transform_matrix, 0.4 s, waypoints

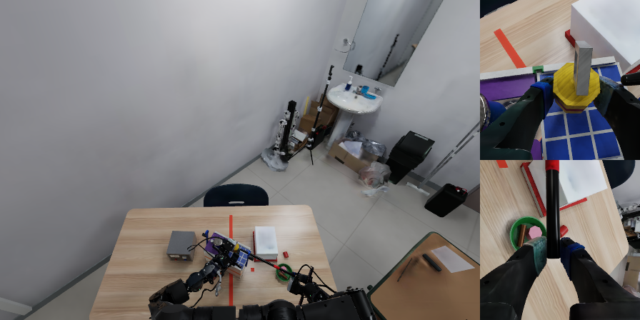R 201 -283 196, 71 36 -60, 70 -36 61, 11. L 341 -27 171, 69 -51 -51, -60 -80 -1, 34. Camera -86 -20 1222, 70 -3 -71, -3 -100 2
right matrix: -0.001 0.704 0.710 0.201 0.857 -0.364 0.363 -0.283 0.514 0.609 -0.604 0.196; gripper: 0.011
left matrix: 0.405 -0.601 0.689 0.341 -0.313 -0.799 -0.514 -0.027 0.859 -0.007 -0.512 0.171; gripper: 0.034

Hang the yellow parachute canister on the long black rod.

right matrix: -0.002 0.705 0.710 0.201 0.857 -0.364 0.364 -0.282 0.515 0.609 -0.603 0.196; gripper: 0.000
left matrix: 0.388 -0.586 0.711 0.338 -0.306 -0.810 -0.501 -0.022 0.869 -0.023 -0.494 0.160; gripper: 0.000
